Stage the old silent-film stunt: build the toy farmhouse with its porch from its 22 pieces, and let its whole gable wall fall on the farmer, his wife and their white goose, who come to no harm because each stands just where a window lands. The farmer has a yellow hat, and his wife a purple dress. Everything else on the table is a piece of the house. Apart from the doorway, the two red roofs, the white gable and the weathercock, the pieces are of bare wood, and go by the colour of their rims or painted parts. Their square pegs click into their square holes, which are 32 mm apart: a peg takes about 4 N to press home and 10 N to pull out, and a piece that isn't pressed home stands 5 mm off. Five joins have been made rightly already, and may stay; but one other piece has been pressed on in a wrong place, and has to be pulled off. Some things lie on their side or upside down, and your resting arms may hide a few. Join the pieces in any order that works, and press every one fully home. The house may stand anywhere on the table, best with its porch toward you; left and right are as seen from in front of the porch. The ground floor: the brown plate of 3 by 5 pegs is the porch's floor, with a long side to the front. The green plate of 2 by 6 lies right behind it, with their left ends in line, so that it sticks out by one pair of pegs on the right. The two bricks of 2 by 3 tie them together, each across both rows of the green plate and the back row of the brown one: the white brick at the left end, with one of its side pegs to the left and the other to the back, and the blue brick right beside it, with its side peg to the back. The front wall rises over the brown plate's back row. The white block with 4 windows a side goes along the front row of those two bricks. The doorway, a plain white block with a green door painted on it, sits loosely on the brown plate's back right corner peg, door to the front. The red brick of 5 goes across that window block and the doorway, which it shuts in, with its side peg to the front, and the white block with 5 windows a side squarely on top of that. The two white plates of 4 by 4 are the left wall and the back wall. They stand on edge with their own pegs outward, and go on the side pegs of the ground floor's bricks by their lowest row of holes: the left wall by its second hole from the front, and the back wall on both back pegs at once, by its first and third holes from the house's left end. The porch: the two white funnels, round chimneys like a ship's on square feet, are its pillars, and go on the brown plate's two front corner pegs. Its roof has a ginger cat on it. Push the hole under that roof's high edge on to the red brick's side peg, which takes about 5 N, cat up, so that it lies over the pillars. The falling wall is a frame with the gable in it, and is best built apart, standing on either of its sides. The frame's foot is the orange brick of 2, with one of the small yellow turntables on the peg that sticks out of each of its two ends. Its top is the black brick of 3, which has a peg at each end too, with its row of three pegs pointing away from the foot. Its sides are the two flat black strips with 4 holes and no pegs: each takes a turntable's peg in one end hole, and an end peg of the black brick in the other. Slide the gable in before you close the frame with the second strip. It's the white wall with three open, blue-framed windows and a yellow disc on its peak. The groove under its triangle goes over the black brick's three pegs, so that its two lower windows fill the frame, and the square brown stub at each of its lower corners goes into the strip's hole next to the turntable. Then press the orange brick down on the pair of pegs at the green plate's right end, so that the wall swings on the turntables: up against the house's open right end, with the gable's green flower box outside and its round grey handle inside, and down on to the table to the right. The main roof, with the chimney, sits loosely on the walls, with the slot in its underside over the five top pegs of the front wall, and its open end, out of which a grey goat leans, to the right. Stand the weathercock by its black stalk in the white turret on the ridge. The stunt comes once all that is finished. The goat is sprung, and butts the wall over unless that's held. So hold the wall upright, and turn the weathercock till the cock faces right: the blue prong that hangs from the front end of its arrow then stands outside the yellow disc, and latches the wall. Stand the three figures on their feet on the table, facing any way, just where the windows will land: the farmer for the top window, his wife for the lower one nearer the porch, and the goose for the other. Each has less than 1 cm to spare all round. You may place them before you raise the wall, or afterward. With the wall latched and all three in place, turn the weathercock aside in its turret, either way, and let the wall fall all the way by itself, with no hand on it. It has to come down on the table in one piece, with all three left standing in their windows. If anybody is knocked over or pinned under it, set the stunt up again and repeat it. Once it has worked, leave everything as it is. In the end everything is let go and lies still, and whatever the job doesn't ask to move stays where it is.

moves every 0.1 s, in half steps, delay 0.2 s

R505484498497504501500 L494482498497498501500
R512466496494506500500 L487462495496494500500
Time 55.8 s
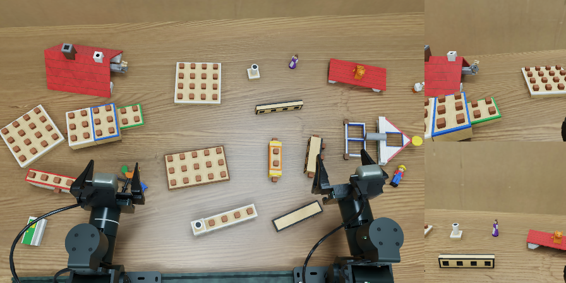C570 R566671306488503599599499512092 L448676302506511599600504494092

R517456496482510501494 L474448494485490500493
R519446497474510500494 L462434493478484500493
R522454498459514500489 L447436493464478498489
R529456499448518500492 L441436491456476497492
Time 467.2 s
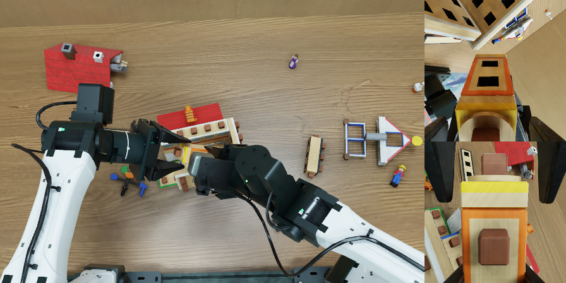C570 R495669304435553555524446581032 L486663302586551508525445580051

R499494497 L503506503495502496500
R500494500 L504502502
R500494500
R500494500
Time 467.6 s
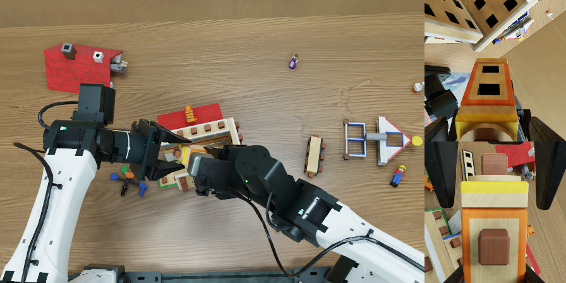C570 R495669304434553554524446581032 L486664303586550507525446581051

R500494500
R500494500
R500494500
R500494500
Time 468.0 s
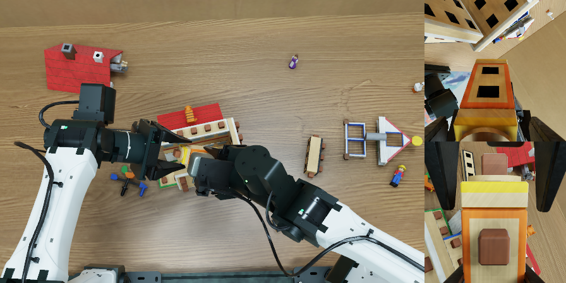C570 R495669304434553554524446581032 L487664303586550507525447581051

R500494500
R500494500
R500494500
R500496500
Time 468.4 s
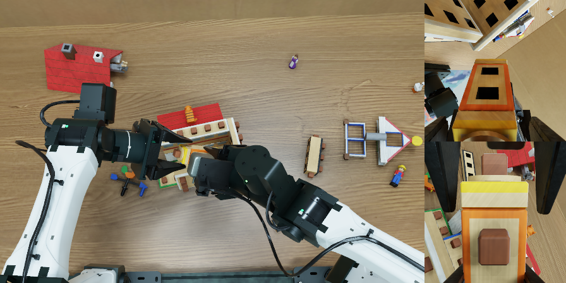C570 R495669304434553554524446581032 L487664303587549506525446581051

hold
hold
hold
hold
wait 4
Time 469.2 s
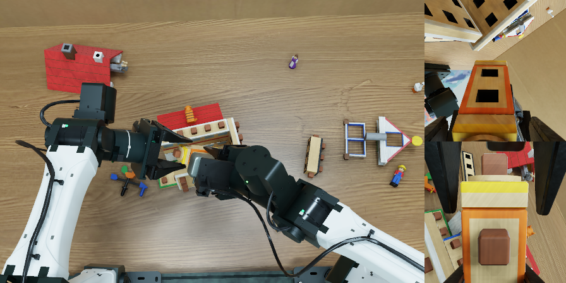C570 R495668304434552554524446581032 L487664303587549506525446581051

hold
L500500500499500502460
L500500500499500502460
L500500500500500500469
L500500500500500500470
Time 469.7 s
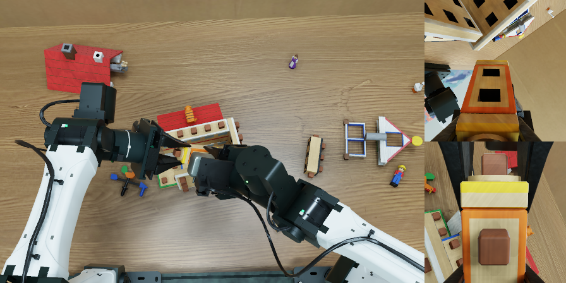C570 R495668304434552555524446581032 L487664303587549506525446581031

L500500500500500500470
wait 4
R500500500500500500524
R500500500500500500524
R500500500500500500519
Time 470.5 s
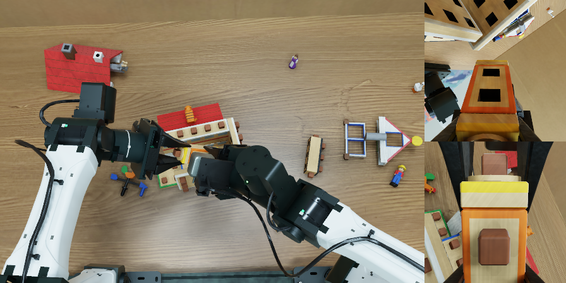C570 R495668304434552555524446581033 L487664303587549506525447581031

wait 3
L502492494503498503490
L503486488506498507490
L503486488506498507490
L500488489507498505490
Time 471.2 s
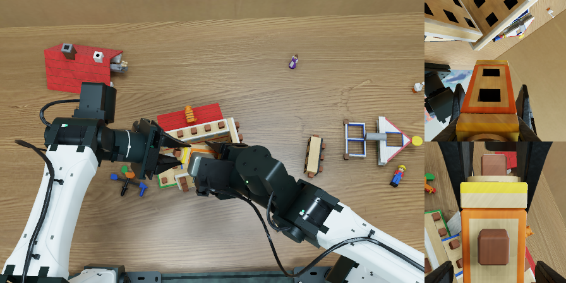C570 R495668304434552555524446581054 L487664303587550506525447581031

L501498498502500501490
L500508506496500498490
L500508506
L500504504
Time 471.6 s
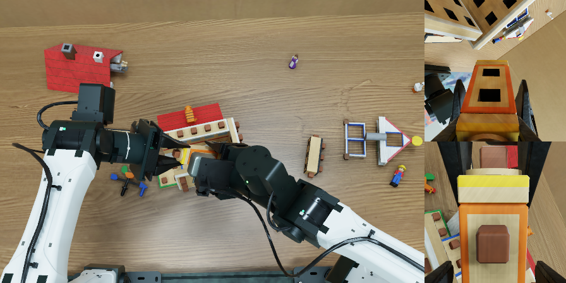C570 R495668304434552555524446581054 L487663302586551507525446580031

L496476498513502505490
L490450498528502512490
L480444496538506523490
L473448493543510531490
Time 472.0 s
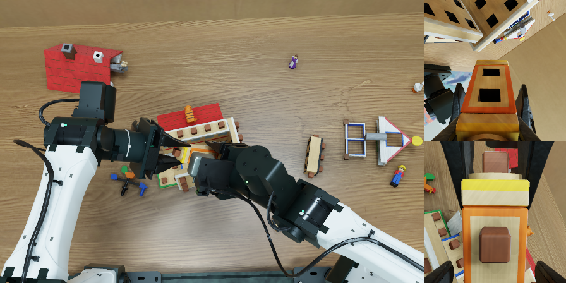C570 R495668304434552555524446581054 L486663303586551507526447581031

R509486493501500503500 L465450485551516545490
R519472486503500503500 L458450480557522554490
R528468479 L445444475563528561490
R532472476 L435444473565530566490
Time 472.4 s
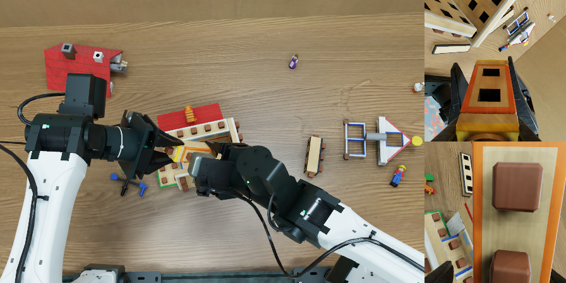C570 R495667303434551555525446580054 L483654301578562512538439569031

R524460480498504506500 L432474496554532568490
R516444483495506511500 L432502517541534569490
R490464498484514513500 L429532546524532566490
R471494512471522512500 L427552567517530563490
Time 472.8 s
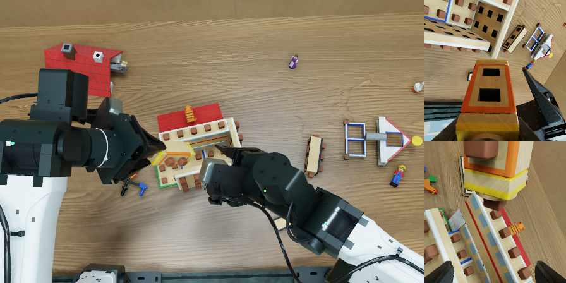C570 R499662300433550555525445580054 L475645297562575520561437548031

R445526529454532516500 L430570585512530559490
R428540543446542521500 L432576595511532557490
R417542548444548526500 L432584600505532554490
R414540551445552529500 L431590593501534555490
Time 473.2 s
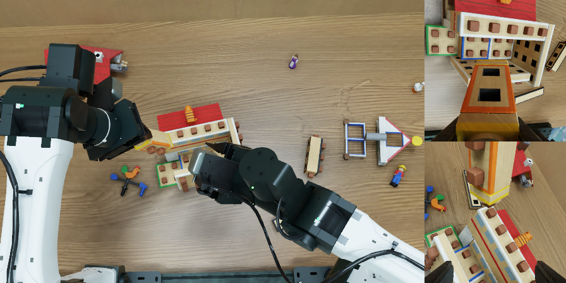C570 R493659300433553552534460585054 L466652308540590518585456529031

R425542545450550527500 L430594585497534553490
R436542538456546523500 L427594580496536550490
R457532530467538517500 L429594572495536548490
R470522524477530514500 L430594564494536545490
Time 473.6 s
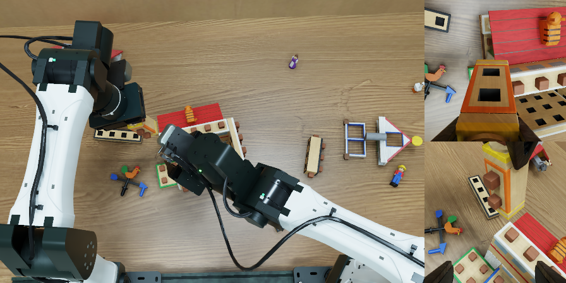C570 R480665305437559550553485584054 L460666321524597511595475516031

R492532514485522505500 L440594540490530539490
R508546506489516495500 L447596519486526533490
R511542505492510492500 L459578505489518526490
R510540506495508491500 L467564495490510520490
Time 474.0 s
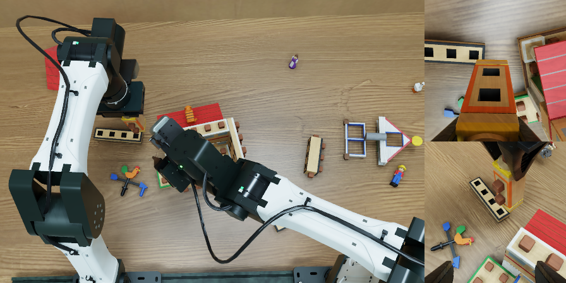C570 R474669307440562550564501577054 L452684332506600502600494498031

R510538506497508492500 L474542494494506515490
R510538506497506492500 L479530493495502511490
R511538505497506492500 L486524492495502507490
R511540505498506490500 L492520492495500502490
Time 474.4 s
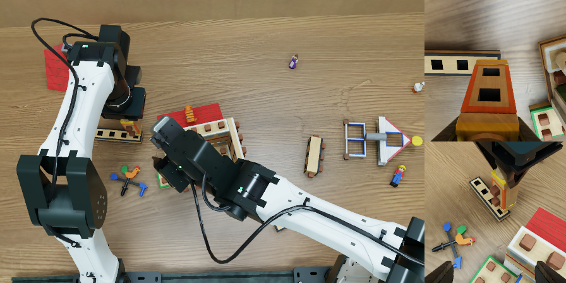C570 R474670307440562550565503576054 L449691333501600499600499492031

R511540505496506490500 L492520492
R511538505498506490500 L492520494
R511538505497506492500 L492518494
R511538505498506490500 L492518494
R511538505498506490500 L492518494
R511538505498506490500 L492516494
R511538505498506490500 L492516494
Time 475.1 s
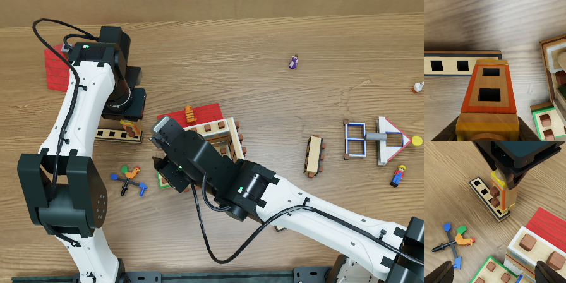C570 R474670307440562550565503576054 L449692333500600499600499491031

R511538505497506492500 L492516494
R509532504497506492500 L492516494
R507520505498504495500 L492516494
R505510504 L492516492
R503510503 L493512495
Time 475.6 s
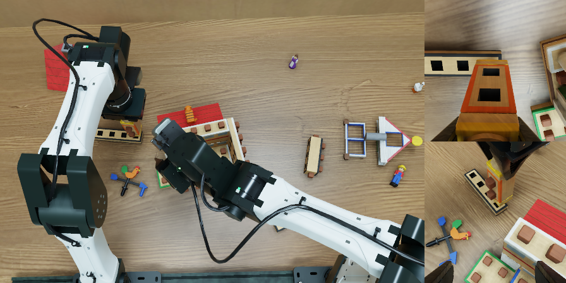C570 R475673307442564550566501575054 L449692333500600498600499491031

R503510503 L494506498
R503510503 L496502500
R503508503 L496502500
R503508503 L496502500
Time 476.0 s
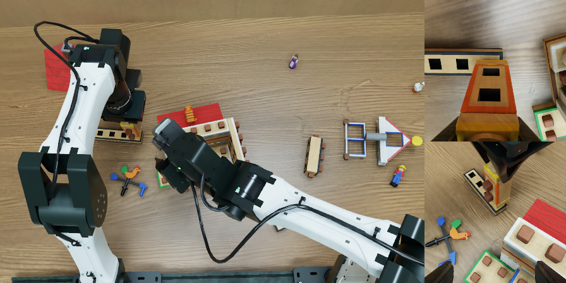C570 R475673308443565550567501575054 L449694332500600497600499492031

R504508502 L496502500
R504506502 L496502500
R504506502 L496502498
R504506502
R504506502 L496502498
R504506502
R504506502
R502506501
R502506501
R502506501
R502504501
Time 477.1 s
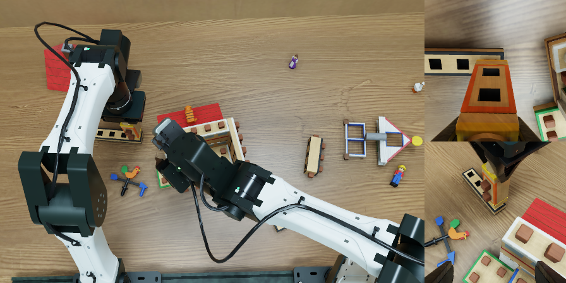C570 R475674308443565551567501574054 L449694332500600497600500492031

R502504501
R502504501
R502504501
R502504501 L500500500
L500504500
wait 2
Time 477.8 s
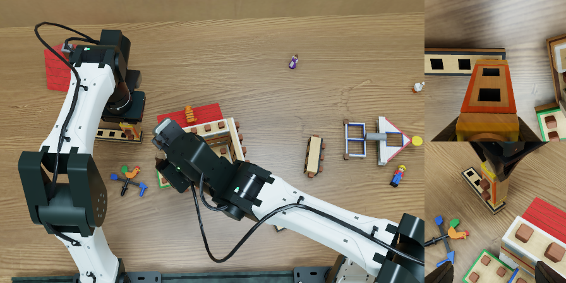C570 R475674308443565551567501574054 L448695332500600497600500492031

hold
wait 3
L500502500
L501504498
L501506498
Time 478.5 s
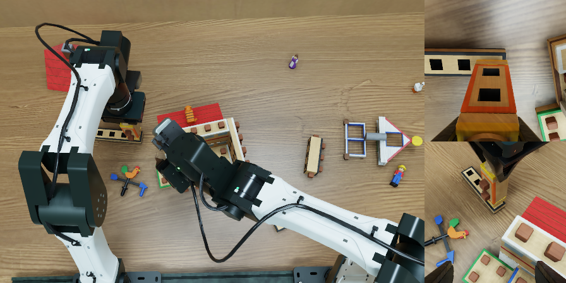C570 R475674308444565551567501574054 L448695332500600497600500492031

L501504498
hold
hold
hold
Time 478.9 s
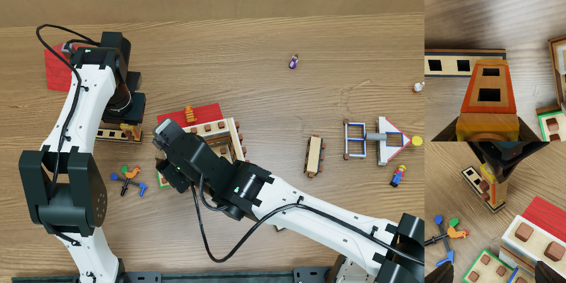C570 R475674308444565551567501574054 L448696332500600497600500492031

hold
L502502501
hold
hold
hold
hold
L500502500
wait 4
L501504498
L501506498
L501508498
L502510496
L500510500
L501510503
L501510503
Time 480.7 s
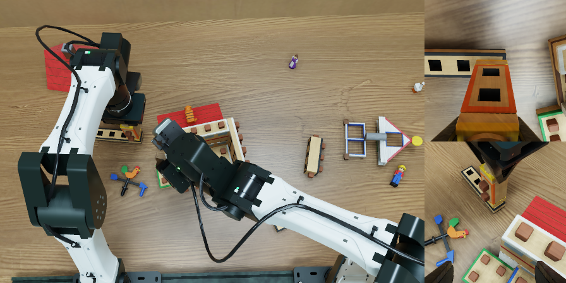C570 R475674308444565551567501574054 L448696332500600498600500492031

L501510503
L501510503
L501510503
L501510503
L501510503
L501510503
L501510503
L500514500
L501518498494500500490
L500518500494500500490
L500510500494500500490
L502506501
L502506501
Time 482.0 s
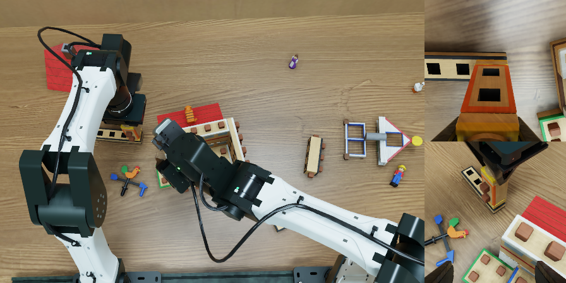C570 R475674308444565551567501574054 L448697332500600497600500492031

L501506498
L500506496
L501502498497500501490
L501498503500500500490
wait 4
L501508498497500501490
L500516494496500500490
L499522491494500500490
L500526489491500501490
L499530487489500500490
L500534485487500499490
L500538480487500501490
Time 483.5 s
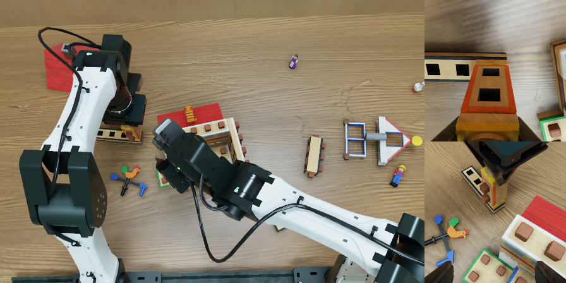C570 R475674308444565551567501574054 L448698332500600497600500491031

L500538480485500500490
L500536480487500501490
L500536480487500501490
L500534480487500501490
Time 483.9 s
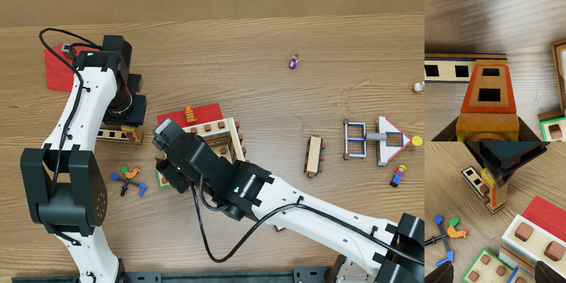C570 R475674308444565551567501574054 L448699332500600497600500491031

L500534480487500501490
L500536480487500501490
L500536480487500501490
L500536480487500501490
L500536480487500501490
L500520489493500501490
L499504497498500499490
L499504497498500499516
L500504496498500499516
L499504497498500499514
L500506496
L500504496
L500504496
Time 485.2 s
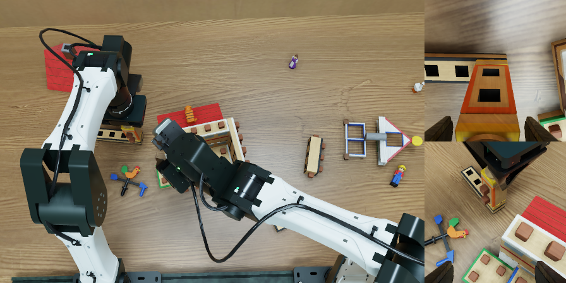C570 R475674308444565551567501574054 L448699332500600497600500492045

L499504497
L501504498
L501504498
L499504497
L501504498
L501504498
L501504498
L499504497
L501504498
L501504498
L499504497
L499504497
L501504498
L501504498
L501504498
L501504498
L501504498
L501504498
L501504498
L501504498
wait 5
R509464510500502506500 L507468505506502500500
R516428518500504511500 L516434513515504500500
R535422530496508509500 L515416515517504501500
R547412539496512509500 L512404518518504499500
